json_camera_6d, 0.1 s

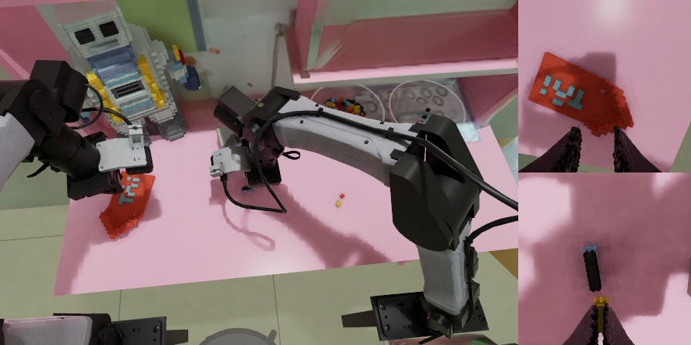R -5 12 719, -10 41 90, -15 -91 40, 6. L -259 21 594, 13 40 91, 28 86 -42, 24. Camera 704, 0 -43 -90
{"right": {"position": [-0.005, 0.012, 0.719], "rotation": [-0.983, 0.095, -0.157, -0.151, -0.906, 0.396], "gripper": 0.006}, "left": {"position": [-0.259, 0.021, 0.594], "rotation": [0.951, -0.309, -0.002, 0.279, 0.864, -0.418], "gripper": 0.024}}

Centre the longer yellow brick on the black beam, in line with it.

{"right": {"position": [-0.016, 0.018, 0.716], "rotation": [-0.951, 0.202, -0.234, -0.286, -0.862, 0.419], "gripper": 0.002}, "left": {"position": [-0.259, 0.021, 0.594], "rotation": [0.951, -0.309, -0.003, 0.279, 0.864, -0.418], "gripper": 0.024}}
